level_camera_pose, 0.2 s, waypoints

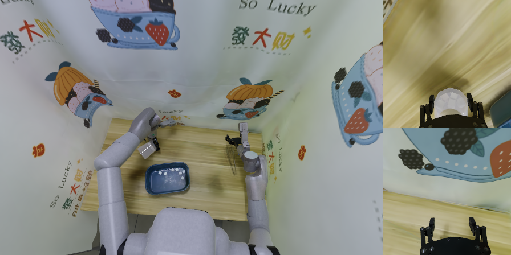R 244 1039 476, -9 60 79, 99 1 11, 70. L -234 1129 462, -10 99 -8, 64 1 -77, 68. Camera 1181, 0 89 46, 100 0 0
R561760369491560579599501511070 L441782365490599492564501423068

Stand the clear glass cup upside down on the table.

L433774365517597515565501424028
